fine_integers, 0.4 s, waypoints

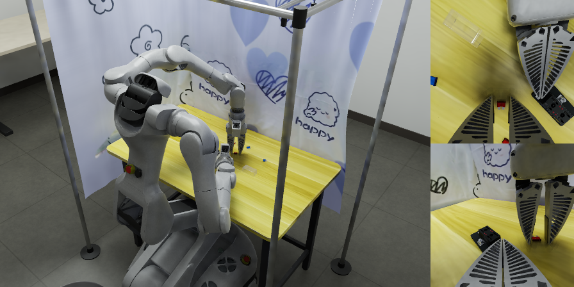R 465 65 20, 68 64 -35, 66 -75 -10, 0. L 531 21 19, 0 0 -100, -59 81 0, 31. Camera -849 -995 1239, 63 53 -56, 64 -77 0
46519,6504,1991,-21347,-7207,-14129,0,53105,2089,1917,-9667,29877,27,3122

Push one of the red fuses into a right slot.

46559,6612,1780,-21280,-7204,-14156,0,53071,2069,1498,-9600,29929,178,3107
